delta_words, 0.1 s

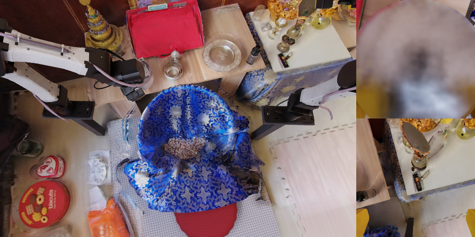R 512 512 562, 2 89 46, 100 0 -3, 94. L -181 736 403, 19 90 39, 49 25 -83, 93. Camera 816, 0 95 32, 100 0 0

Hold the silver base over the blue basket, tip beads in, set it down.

R right 0 tipaway 0 L left 40 away 11 tipnear 5 ccw 6 tipright 4 close 6
